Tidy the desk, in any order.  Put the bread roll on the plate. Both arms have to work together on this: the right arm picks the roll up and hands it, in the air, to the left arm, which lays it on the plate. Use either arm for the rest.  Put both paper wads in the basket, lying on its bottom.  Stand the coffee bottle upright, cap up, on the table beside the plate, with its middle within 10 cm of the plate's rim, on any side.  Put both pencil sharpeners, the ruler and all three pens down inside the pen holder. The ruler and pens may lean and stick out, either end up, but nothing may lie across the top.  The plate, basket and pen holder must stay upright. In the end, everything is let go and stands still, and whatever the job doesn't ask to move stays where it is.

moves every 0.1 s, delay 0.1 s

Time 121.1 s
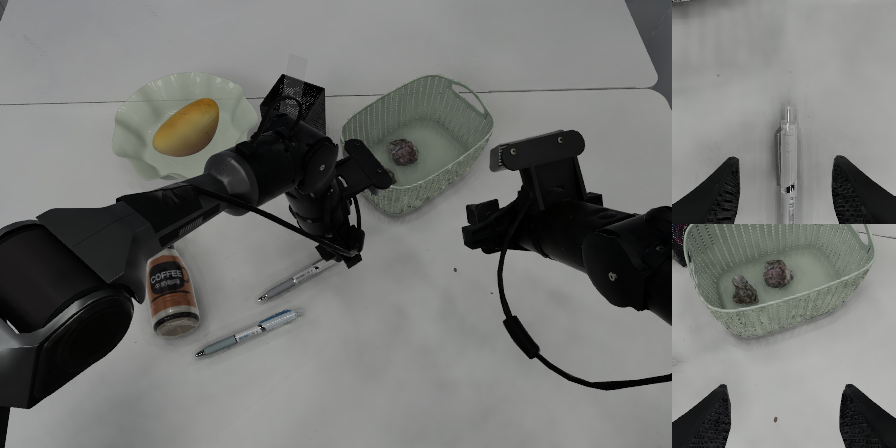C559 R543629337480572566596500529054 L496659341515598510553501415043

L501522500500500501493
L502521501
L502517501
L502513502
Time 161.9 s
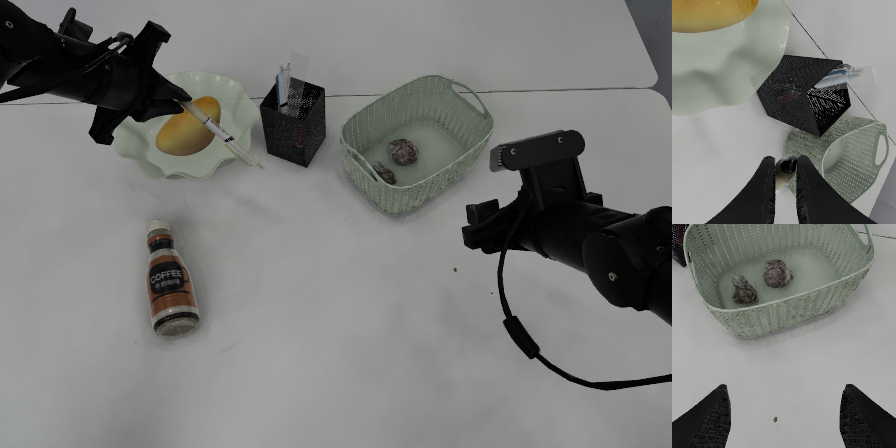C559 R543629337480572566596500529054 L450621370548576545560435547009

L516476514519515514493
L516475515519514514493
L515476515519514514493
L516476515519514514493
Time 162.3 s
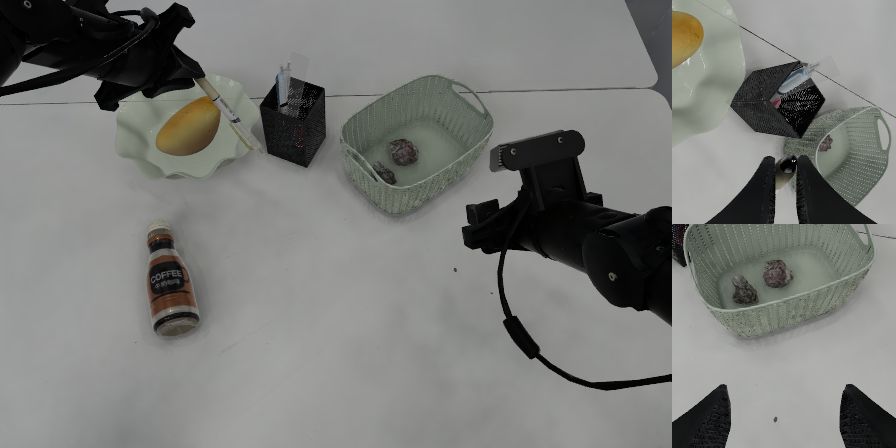C559 R543629337480572566596500529054 L456613373545573551575438523009

L516478515519514514493
L517480516518513514493
L518482517518513514493
L521490519517514515493
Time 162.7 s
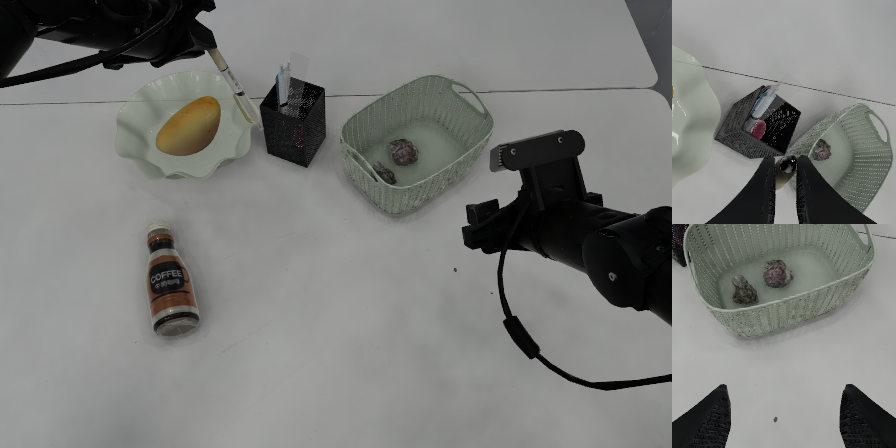C559 R543629337480572566596500529054 L460604377544569558585448498009

L523497520516514516493
L524504521514513515493
L522507519512512514493
L519507517511510512493
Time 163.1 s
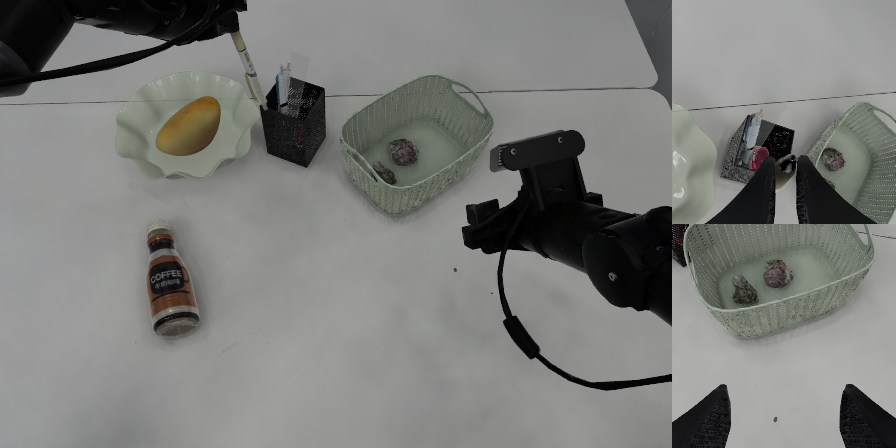C559 R543629337480572566596500529054 L467602381542567561590464477009

L513505513508506507493
L512503511507505506493
L511503511507504505493
L512503511507505505493
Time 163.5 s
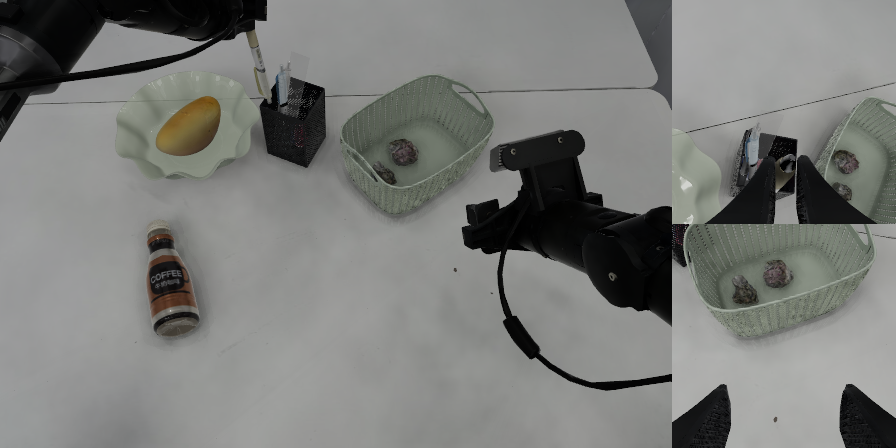C559 R543629337480572566596500529054 L471604384541567562591474468009

L512504511506504505493
L511504511506504505493
L511504510506504505493
L510504509505504504493
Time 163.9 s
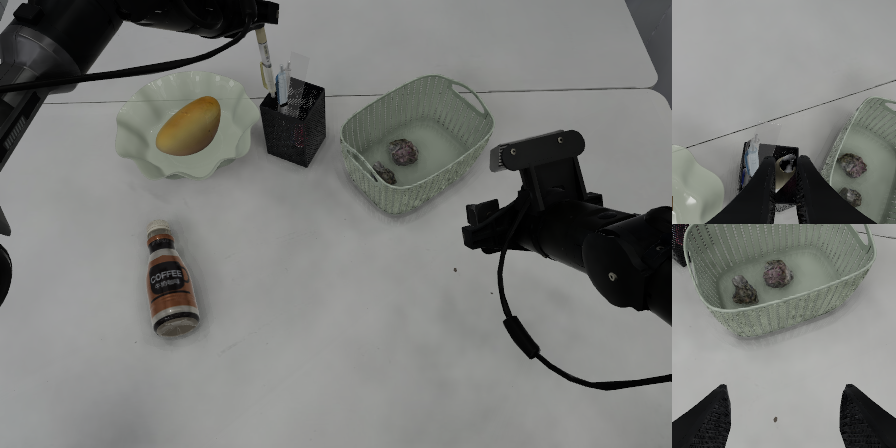C559 R543629337480572566596500529054 L473604386540566563591480463009

L508503507504503502493
L507502506503502501493
L506502505503501501493
L505502504
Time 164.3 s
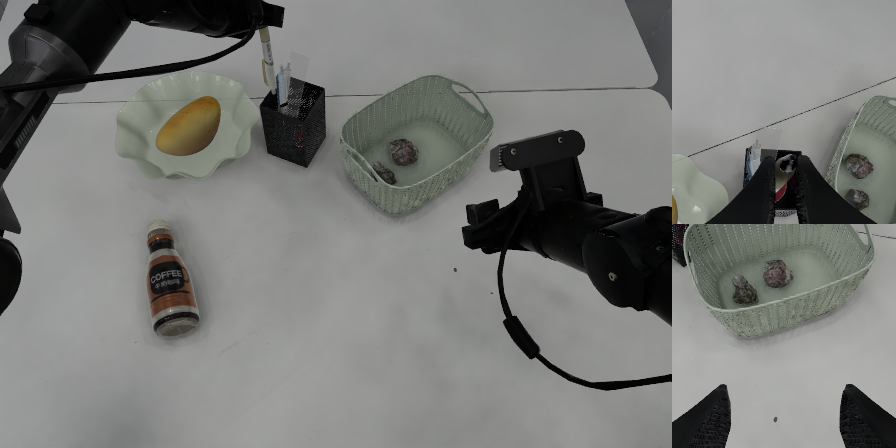C559 R543629337480572566596500529054 L474604387540566564590484460009

L505503504
L505503504
L504503503
L502503502
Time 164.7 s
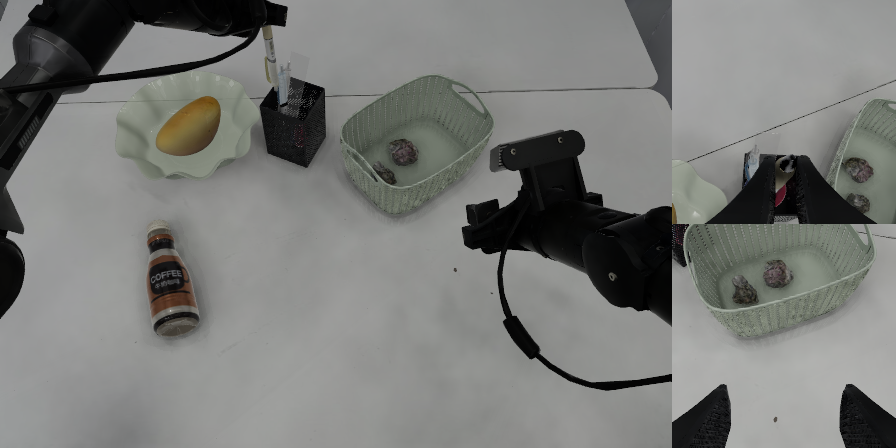C559 R543629337480572566596500529054 L475604388541565565590484459009

L501502501
hold
hold
hold
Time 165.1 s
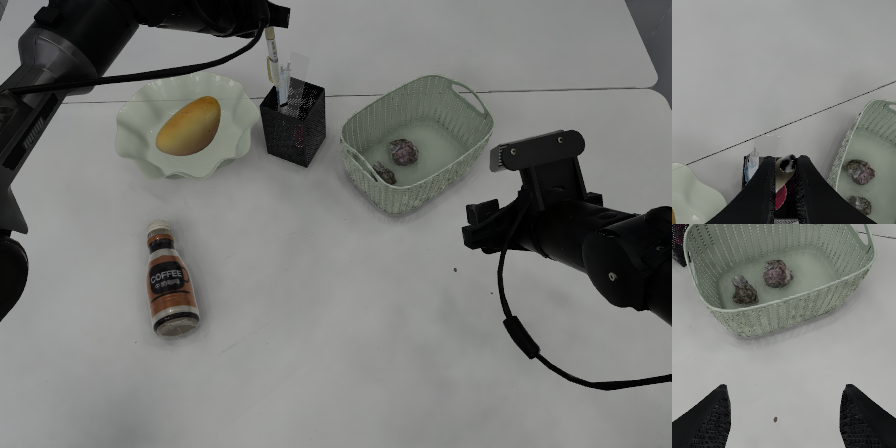C559 R543629337480572566596500529054 L476605388540564565590485459009

L499516500500500500508
L499531500
L499528499
L500523499
L500520500
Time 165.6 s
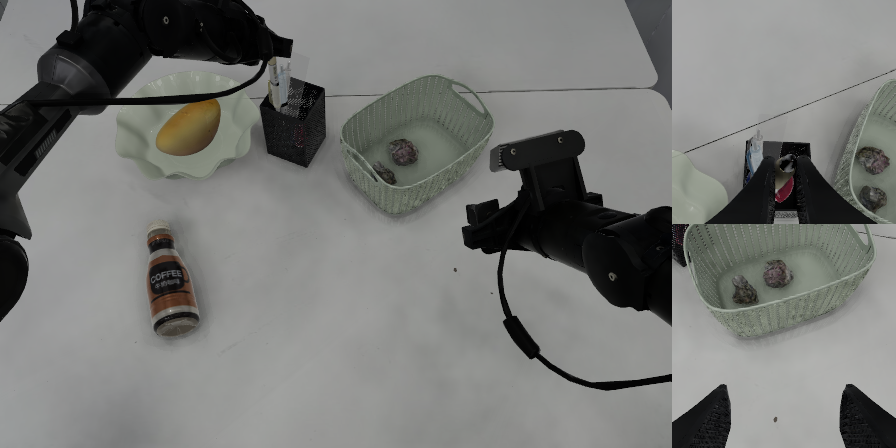C559 R543629337480572566596500529054 L476616388539566564590486459009

L499519500
L499510500
L499508500
L499508500
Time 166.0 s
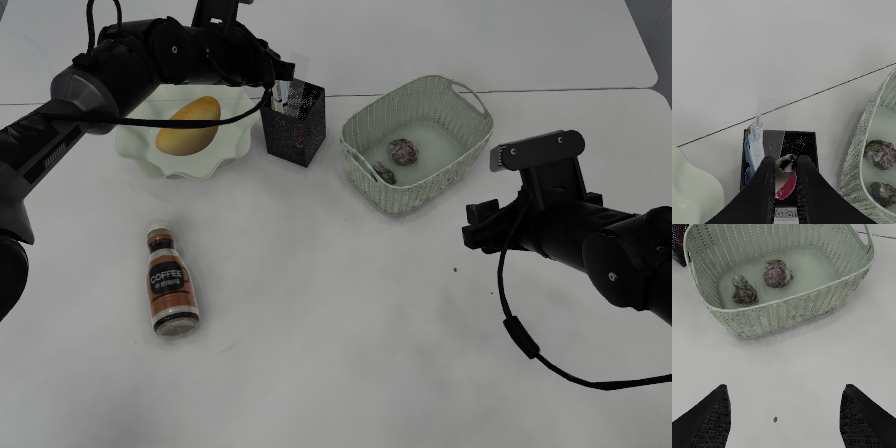C559 R543629337480572566596500529054 L476623388540565565590486458009

L498510500
L498510500
L498509500
L498508500
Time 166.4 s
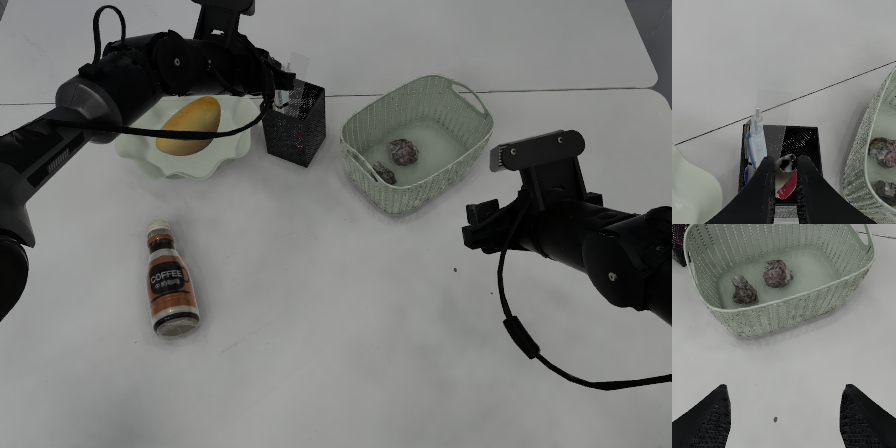C559 R543629337480572566596500529054 L476626387540564565590486458009

L498509500
L498509501
L498508501
L498506500
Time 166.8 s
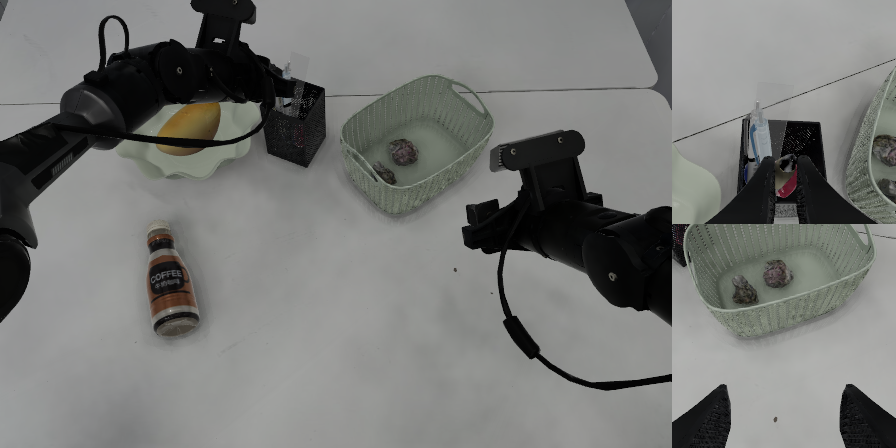C559 R543629337480572566596500529054 L476629387541564565590486458009

L498503500
L498501500
L498500500
L498500501
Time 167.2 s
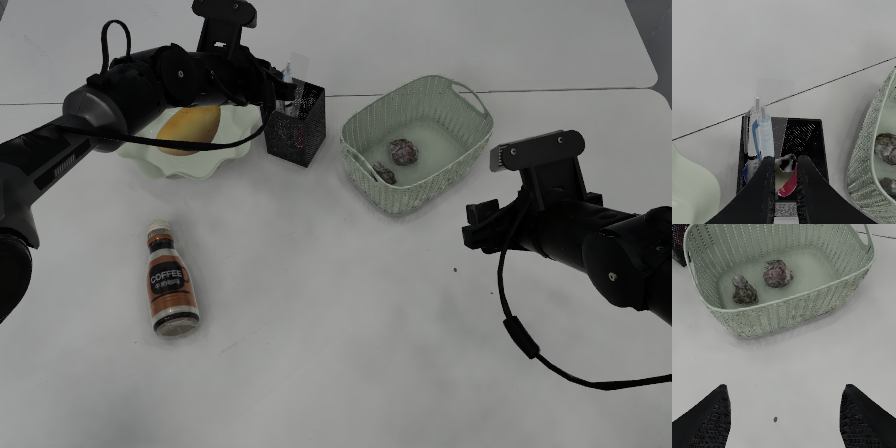C559 R543629337480572566596500529054 L476630387541564565590486458009

L498501501
L498500500
L498500500
hold
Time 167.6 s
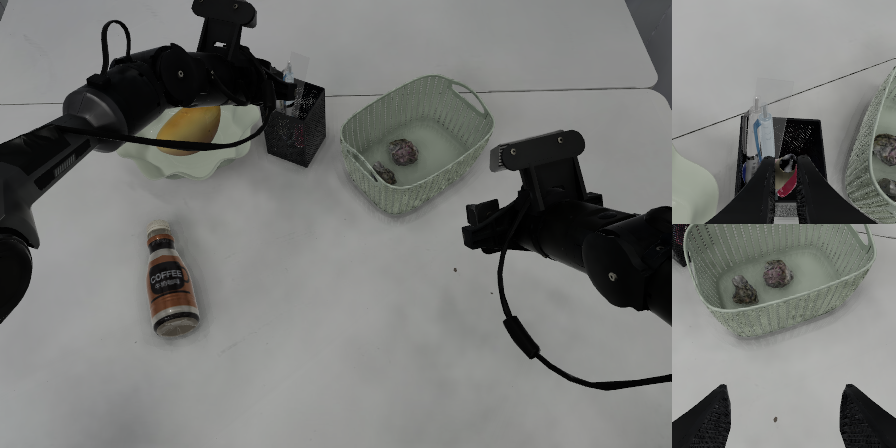C559 R543629337480572566596500529054 L476630387541564565590486458009

hold
L499500500499500499518
L499500500499500500518
L500500500500500500510
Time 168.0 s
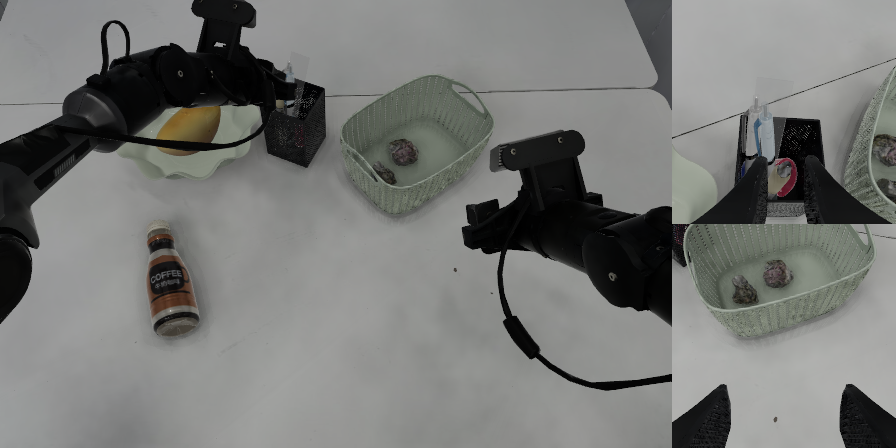C559 R543629337480572566596500529054 L476630387541564565590485458021

hold
hold
hold
hold
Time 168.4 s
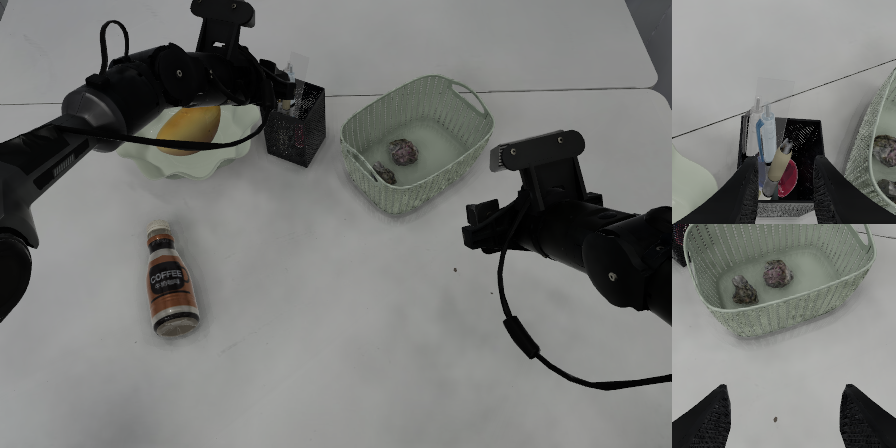C559 R543629337480572566596500529054 L476630387541564565590485459026

hold
hold
hold
hold
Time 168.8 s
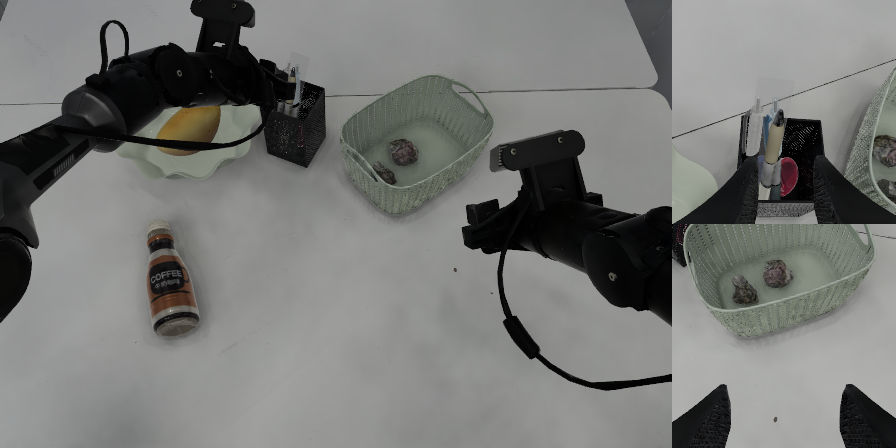C559 R543629337480572566596500529054 L476630387541564565590485459026

L495492493499500500540
L491484486499500500540
L485486474494499500540
L479489467490497499528
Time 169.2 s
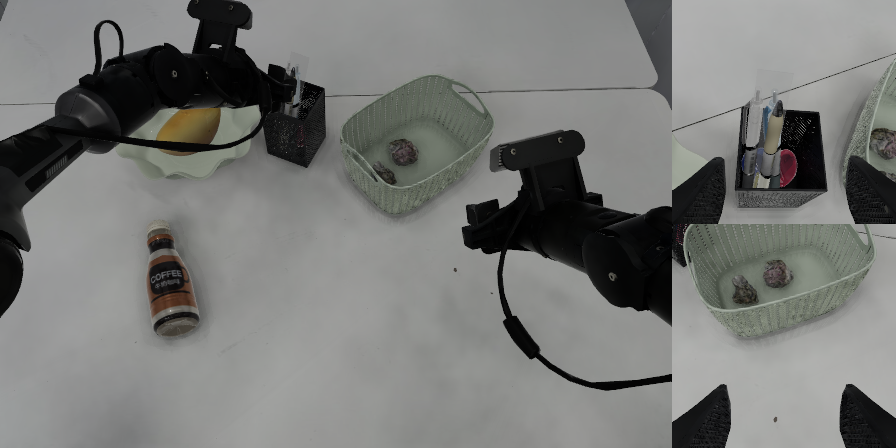C559 R543629337480572566596500529054 L475628384541565564590484459067

L483494474491497499515
L483504474488495499500
L482512472485493499500
L486511476487494499500
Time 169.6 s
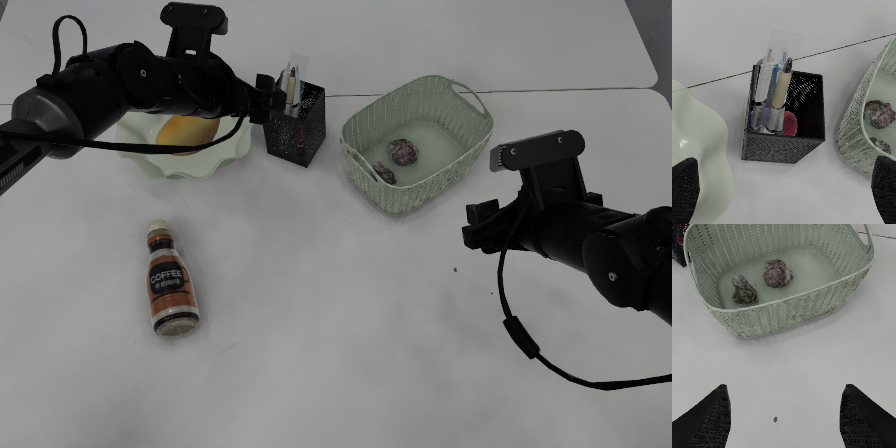C559 R543629337480572566596500529054 L469628376539572557591479465088

L484512475486494500500
L482513471484493500500
L485509476487494500500
L484511474486492500500
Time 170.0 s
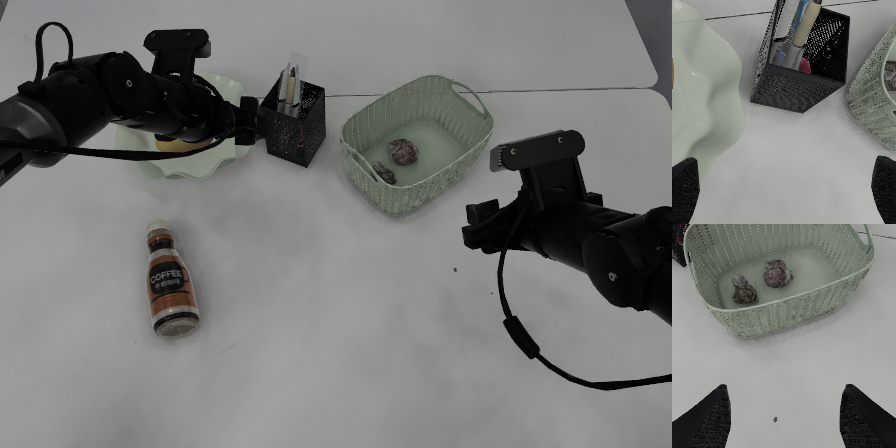C559 R543629337480572566596500529054 L463633367535581547593474475088

L482513471485491501500
L486509477488493501500
L484511476487492501500
L481513472485491502500
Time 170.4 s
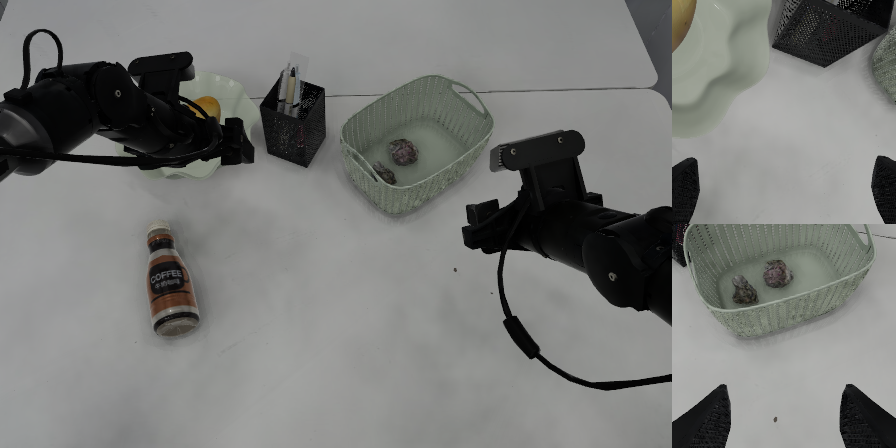C559 R543629337480572566596500529054 L458638360530588537595473487088

L479516466482489503500
L478517464480488504500
L477517465480488505500
L478517465481488505500
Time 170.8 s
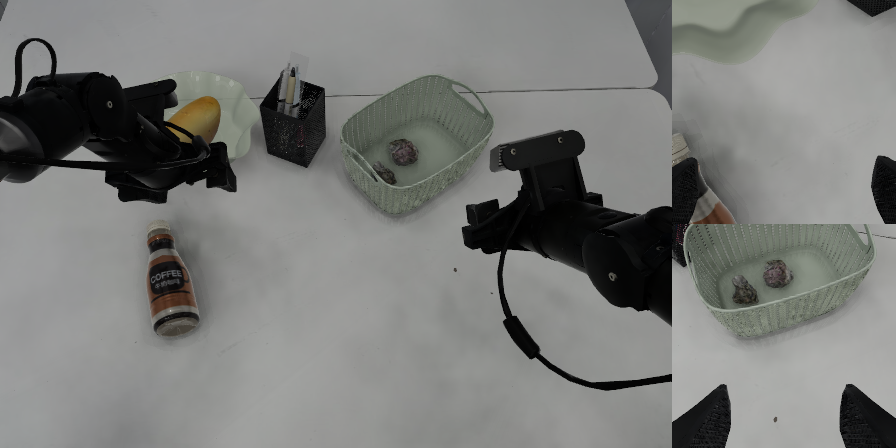C559 R543629337480572566596500529054 L452643350523595521597476504088

L485511476487491504500
L486509478488492504500
L487509479489493504500
L486510478488493504500
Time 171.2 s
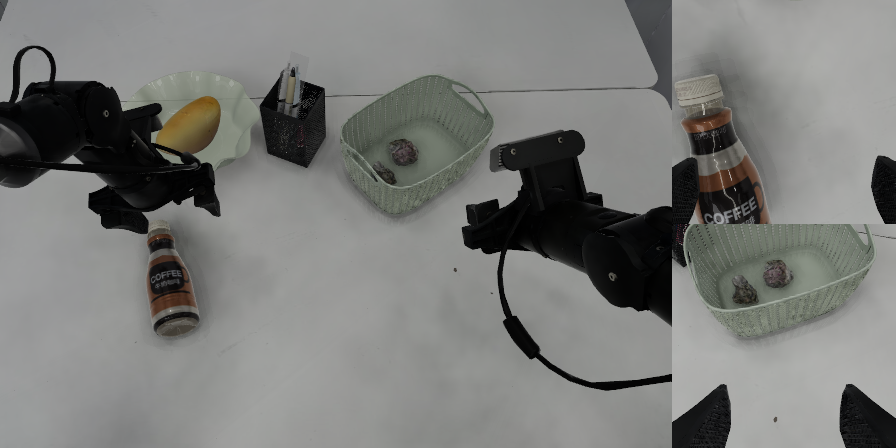C559 R543629337480572566596500529054 L447647342517598509597481517088

L490508483491495503500
L491507485492495503500
L492508486492496503500
L492508486492496503500
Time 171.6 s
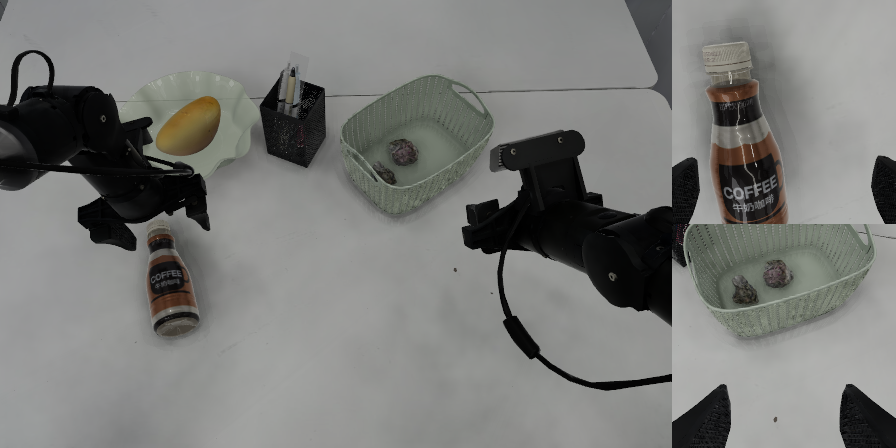C559 R543629337480572566596500529054 L444649338514599502596486524088

L493508487493496503500
L494508488493496503500
L494508488493497503500
L493508488493497503500
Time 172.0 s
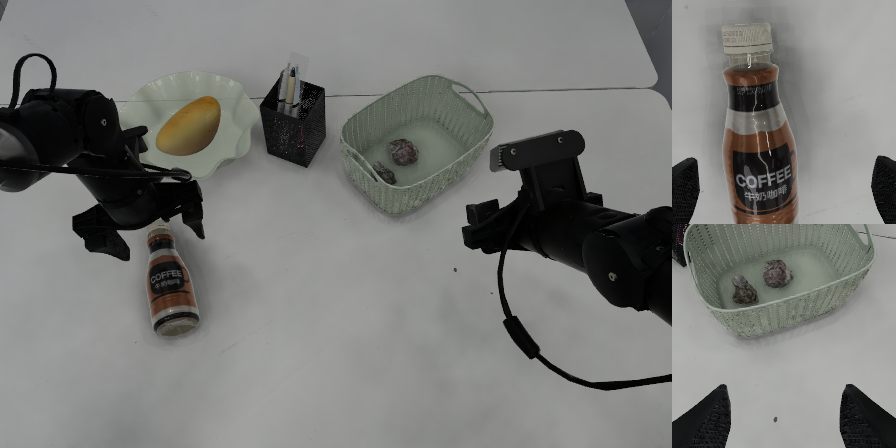C559 R543629337480572566596500529054 L442650335511599497595490528088

L494507489494497502500
L496506491495498502500
L497505493496499501500
L498504495497499501500
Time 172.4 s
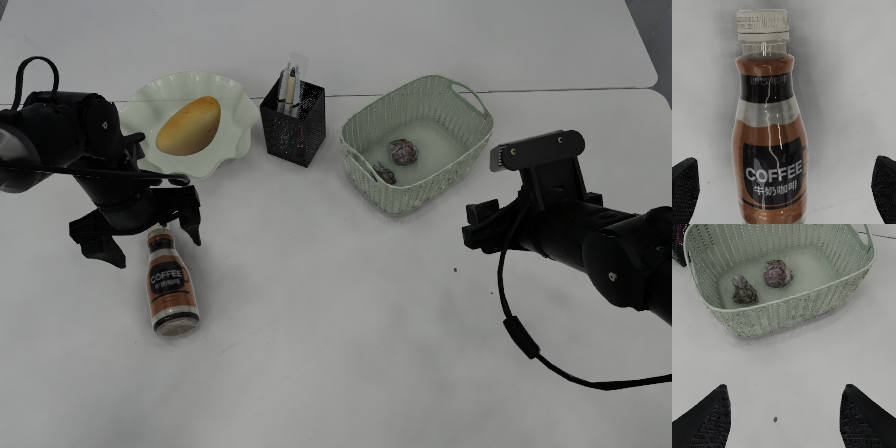C559 R543629337480572566596500529054 L441651334510599494595493531088

L498504495
L498503495
L498503495
L498503496
L499502497
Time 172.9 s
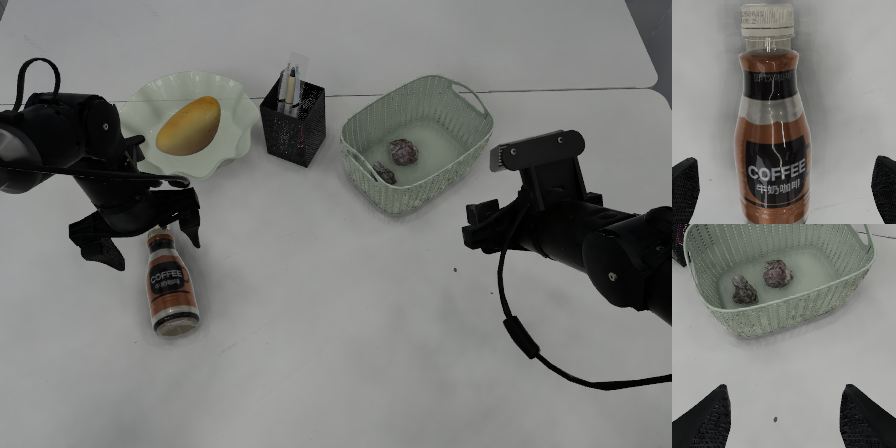C559 R543629337480572566596500529054 L441652333509599493595494532088

hold
hold
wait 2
L500512498498500501500
L500521496497500501500
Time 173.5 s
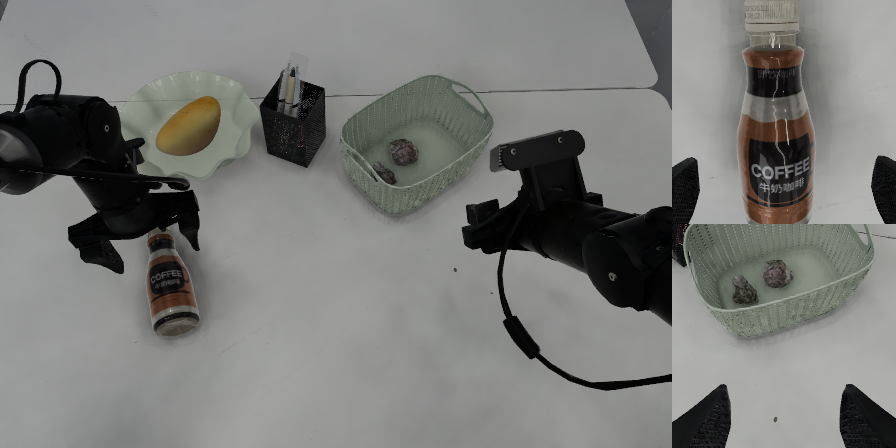C559 R543629337480572566596500529054 L440652332509599491595494532088

L500525496496500501500
L501517500
L501514502500500500500
L501512502500500500500
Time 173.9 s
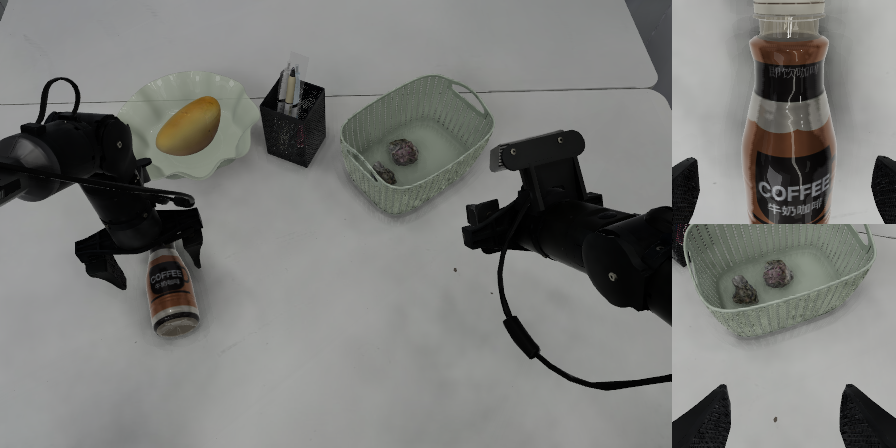C559 R543629337480572566596500529054 L440659329507599485595498532088

L501513502
L502511502500500500500
L502510502
L502509502500500500500
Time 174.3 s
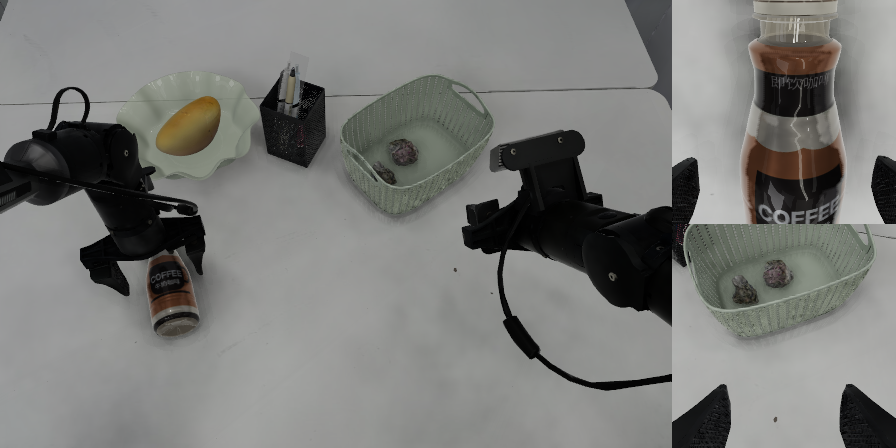C559 R543629337480572566596500529054 L440663329507598483595499533088

L502509502
L501509502
L501506503
L502503503
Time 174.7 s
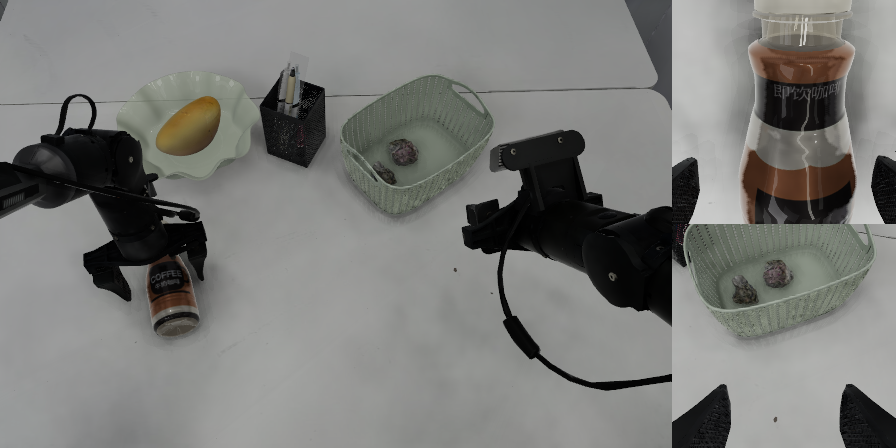C559 R543629337480572566596500529054 L439666328506598481594500533088

L502501503
L502501503
L502501504
L502500504
L501500503
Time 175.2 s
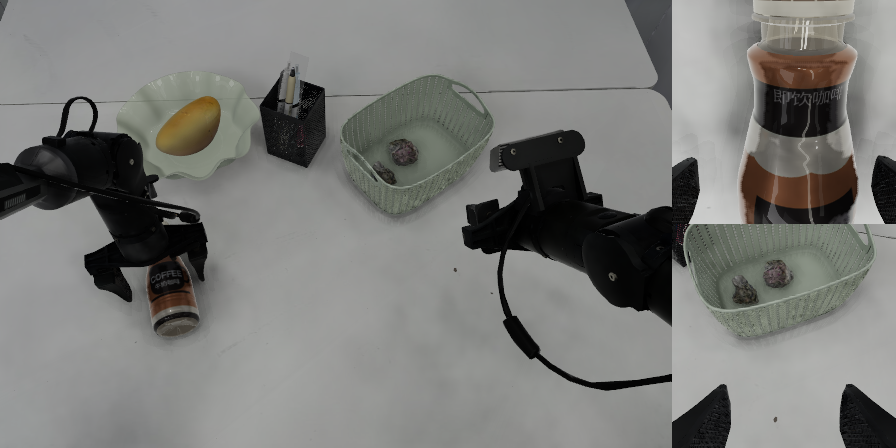C559 R543629337480572566596500529054 L439666328506598482594500533088

L501500502
hold
hold
hold
